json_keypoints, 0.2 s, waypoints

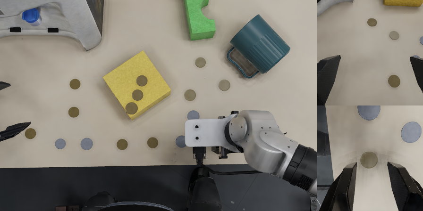R 212 -121 24, -2 25 -97, 100 6 0, 35. L 255 267 78, 39 -66 -64, -82 -56 7, 85. Camera 138 -15 852, 16 1 -99, 5 -100 0
{"right": {"points": [214.8, -151.0, 139.9, 184.9, -123.0, 23.8, 239.8, -119.4, 23.6]}, "left": {"points": [207.6, 346.1, 154.5, 211.8, 237.7, 81.2, 298.0, 296.4, 73.9]}}

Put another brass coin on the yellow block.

{"right": {"points": [213.5, -150.7, 138.9, 182.5, -122.3, 23.1, 238.4, -118.8, 22.5]}, "left": {"points": [207.6, 346.1, 154.6, 211.7, 237.7, 81.3, 298.0, 296.4, 74.0]}}
